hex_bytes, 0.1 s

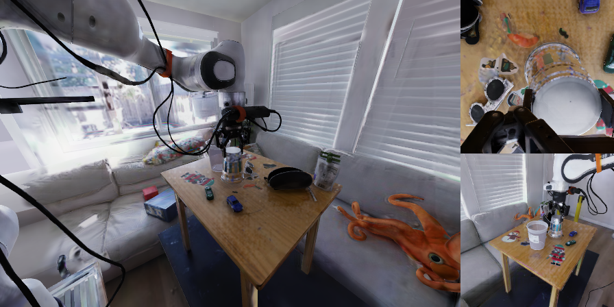R 3 224 533, -1 100 0, -91 -1 -42, 67. Camera 358, -1 39 92, 100 3 0

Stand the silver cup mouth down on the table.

7FF8008258008008003FE
